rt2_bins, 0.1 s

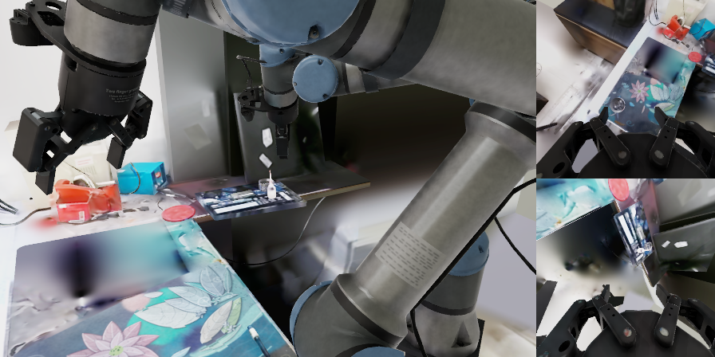R 446 -357 290, 23 -51 -83, 38 -73 56, 88. L 376 265 420, 47 0 -88, 1 -100 0, 88. Camera -49 529 596, 49 -79 -37, -85 -52 0

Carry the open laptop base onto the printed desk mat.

0 132 120 119 112 142 137 0 128 128 128 128 128 128 0
